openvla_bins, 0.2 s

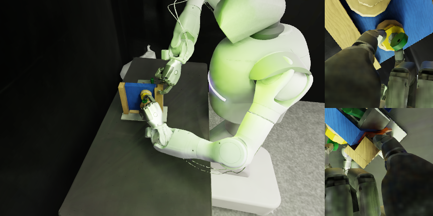R -12 -110 962, -63 39 67, 21 -74 63, 41, tips -53 -65 201, -52 -117 200, -29 -73 101, -9 -76 96, 11 -84 87. L -78 -30 960, -46 -41 79, -32 -75 -58, 27, tips -46 78 195, -45 114 195, -23 80 98, -2 81 92, 15 86 84. Camera 826, 0 -70 -72

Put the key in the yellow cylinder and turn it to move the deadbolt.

128 128 128 128 128 128 0 128 128 128 128 128 128 128 128 128 128 128 128 128 128 128 128 135 121 128 128 128 76 128 128 128 128 128 128 128 128 128 128 128 128 128 128 128
